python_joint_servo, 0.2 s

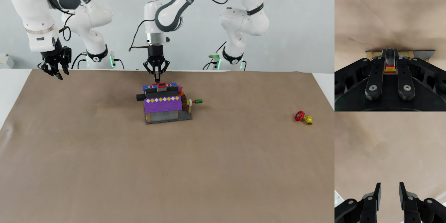R joints 24 -24 -21 -129 -10 108 -51, 441 -414 252, 0 -1 -100, 86 -51 1, 32. L joints -32 2 -41 -134 50 134 68, 286 -48 81, 54 7 -84, -12 99 0, 17. Camera 1073 -34 853, -60 3 -80, 2 100 3
right.servo_j([0.412, -0.414, -0.374, -2.253, -0.177, 1.876, -0.890])
right.gripper.move(0.032)
left.servo_j([-0.560, 0.031, -0.707, -2.338, 0.881, 2.330, 1.186])
left.gripper.move(0.017)

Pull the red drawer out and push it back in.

right.gripper.move(0.031)
left.servo_j([-0.585, 0.013, -0.729, -2.352, 0.877, 2.303, 1.142])
left.gripper.move(0.000)
